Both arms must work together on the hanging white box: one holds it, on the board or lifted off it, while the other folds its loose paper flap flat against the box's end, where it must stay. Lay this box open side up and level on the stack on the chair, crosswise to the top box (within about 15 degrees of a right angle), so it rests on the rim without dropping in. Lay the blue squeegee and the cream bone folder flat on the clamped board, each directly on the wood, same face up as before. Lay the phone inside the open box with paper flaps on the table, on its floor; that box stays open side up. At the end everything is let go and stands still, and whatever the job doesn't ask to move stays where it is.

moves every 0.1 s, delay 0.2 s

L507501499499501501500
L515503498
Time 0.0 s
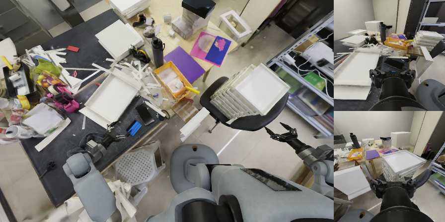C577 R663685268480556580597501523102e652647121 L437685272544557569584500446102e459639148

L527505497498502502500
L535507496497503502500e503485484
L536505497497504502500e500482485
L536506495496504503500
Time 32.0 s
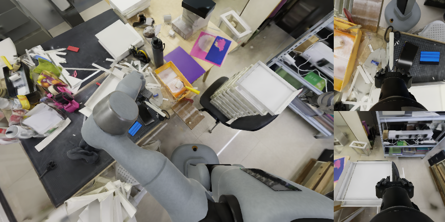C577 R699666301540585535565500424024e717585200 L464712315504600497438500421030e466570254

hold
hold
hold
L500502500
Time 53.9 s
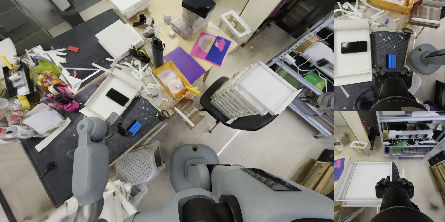C577 R699666301540585535565500424024e717585200 L437694266511598514577500436088e439613167

Le502507500
Le502507500
Le502508500
Le502509499
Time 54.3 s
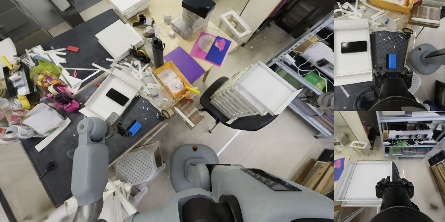C577 R699666301540585535565500424024e717585200 L437694266511598514577500436088e439612167

Le502509499
L501507501
L502513502
L504526502
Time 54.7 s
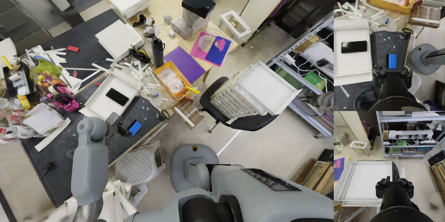C577 R699666301540585535565500424024e717585200 L437694267511598514577501436088e439611168

L505534503
L505529502
L504529503
L505533505e495493515
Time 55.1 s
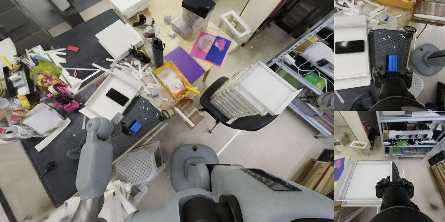C577 R699666301540585535565500424024e717585200 L439705268511598514577500436088e438610171

L503525501e496491512
L500518498
L500517500
L500513500
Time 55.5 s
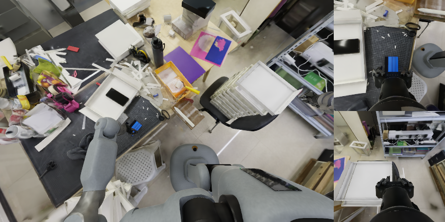C577 R699666301540585535565500424024e717585200 L440715269511598514577500436088e437609175

L499508500
L500504500500501500460
L500501500500501500460
L499500500500500500460
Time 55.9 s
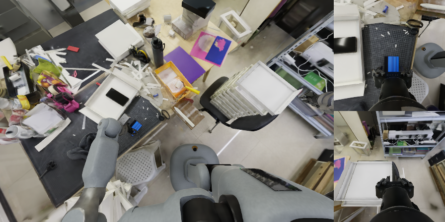C577 R699666301540585535565500424024e717585200 L440719269511598513577500436078e436608177

L499500500500500500460
L499500500500500500460
L500500500500500500460
L500496500
